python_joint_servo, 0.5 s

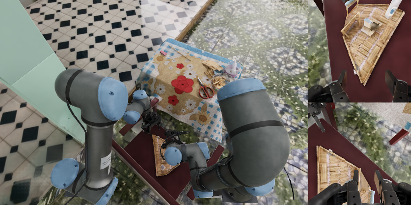R joints 5 -112 -150 -18 62 94, 228 -87 -76, 49 -10 -87, 2 -99 13, 29. L joints -109 -123 -126 -35 68 123, 311 34 -109, -34 -27 -90, -64 77 1, 65. Camera -101 5 945, 52 3 -86, 3 -100 -2
right.servo_j([0.096, -1.956, -2.614, -0.317, 1.076, 1.641])
right.gripper.move(0.029)
left.servo_j([-1.903, -2.151, -2.197, -0.615, 1.191, 2.147])
left.gripper.move(0.065)

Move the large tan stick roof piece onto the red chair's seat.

right.servo_j([0.096, -1.912, -2.612, -0.365, 1.076, 1.641])
right.gripper.move(0.030)
left.servo_j([-1.881, -2.133, -2.191, -0.673, 1.151, 2.183])
left.gripper.move(0.066)
